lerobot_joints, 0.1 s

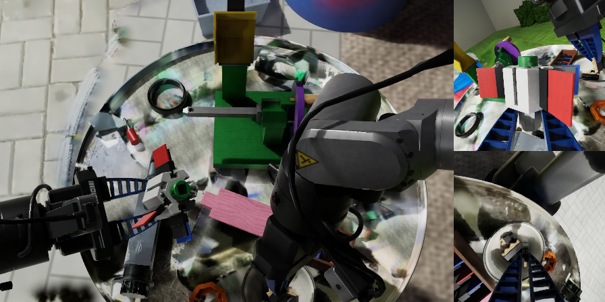R joints -99 -44 95 -98 59 -67 -69, 243 -34 79, -42 10 -90, -60 71 36, 8. L joints -25 83 -57 -107 8 -34 61, 347 138 121, 35 -90 -26, -92 -29 -26, 30. Camera 126 34 797, 41 1 -91, 3 -100 0
{"right_j1.pos": -98.9, "right_j2.pos": -44.4, "right_j3.pos": 95.0, "right_j4.pos": -97.8, "right_j5.pos": 58.9, "right_j6.pos": -67.2, "right_j7.pos": -69.4, "right_grip.pos": 8, "left_j1.pos": -24.8, "left_j2.pos": 83.5, "left_j3.pos": -56.7, "left_j4.pos": -107.3, "left_j5.pos": 7.8, "left_j6.pos": -33.6, "left_j7.pos": 61.2, "left_grip.pos": 29}

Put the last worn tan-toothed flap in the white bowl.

{"right_j1.pos": -98.2, "right_j2.pos": -44.0, "right_j3.pos": 95.4, "right_j4.pos": -97.5, "right_j5.pos": 59.5, "right_j6.pos": -66.6, "right_j7.pos": -69.6, "right_grip.pos": 0, "left_j1.pos": -24.8, "left_j2.pos": 83.5, "left_j3.pos": -56.7, "left_j4.pos": -107.3, "left_j5.pos": 7.8, "left_j6.pos": -33.6, "left_j7.pos": 61.2, "left_grip.pos": 0}
